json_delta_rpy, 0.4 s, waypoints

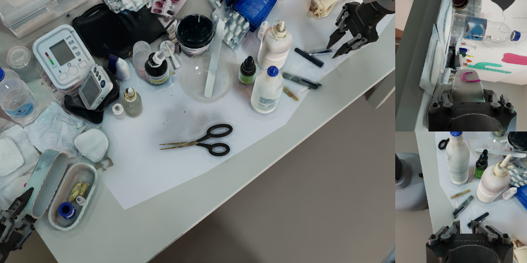R 449 -454 104, 0 38 -92, 100 -5 -2, 22. L 449 220 72, 52 -85 3, 13 12 98, 62. Camera 101 34 1262, 26 -13 -96, -44 -90 0

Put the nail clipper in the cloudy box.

{"right": {"position": {"x": 32.9, "y": -40.1, "z": -38.3}, "rotation": {"roll": -1.7, "pitch": 3.6, "yaw": -9.9}}, "left": {"position": {"x": -0.1, "y": -0.3, "z": 0.1}, "grip": 0.20}}
